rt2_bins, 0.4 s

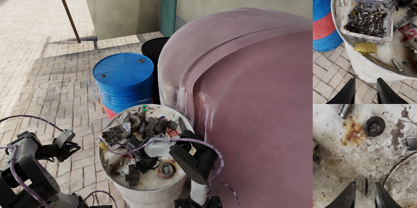R 193 -22 22, 6 6 -100, 67 -75 0, 19. L 266 316 159, 50 -54 -68, -69 -73 7, 23. Camera -128 -63 834, 70 -4 -72, -7 -100 -2

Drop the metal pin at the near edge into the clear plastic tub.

0 126 126 121 124 132 127 197 129 128 130 128 126 128 192
